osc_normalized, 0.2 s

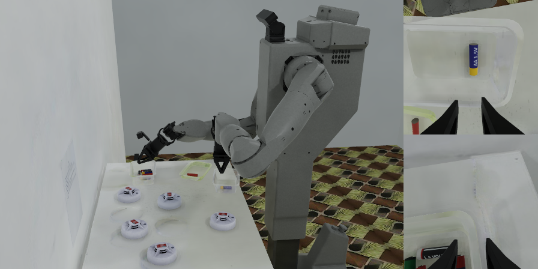R 665 -177 57, 74 -3 -67, -13 -99 -9, 29. L 311 45 93, -2 0 -100, 15 99 0, 24. Base. Camera 575 1752 884, -10 -93 -34, -99 10 0

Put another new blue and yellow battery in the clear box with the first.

[-0.049, -0.002, 0.092, 0.008, -0.002, 0.003, 0.32, 0.205, -0.066, 0.088, -0.010, -0.029, 0.024, 0.46, 0.000, 0.000, 0.000]
